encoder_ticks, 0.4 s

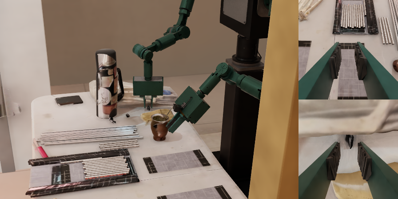R joints -62 105 90 -49 -24 87 131, 394 -170 35, -6 -23 -97, -97 26 0, 27. L joints 74 62 -38 -109 10 80 -72, 431 352 175, 67 0 -74, 1 -100 0, 21. Camera 853 1692 915, -22 -89 -41, -97 24 0
1345,3248,3077,1487,1780,3038,3541,27,2894,2758,1612,808,2159,2963,1232,21

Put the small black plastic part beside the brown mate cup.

1340,3227,3063,1508,1801,3015,3547,26,2894,2758,1612,808,2159,2963,1232,21
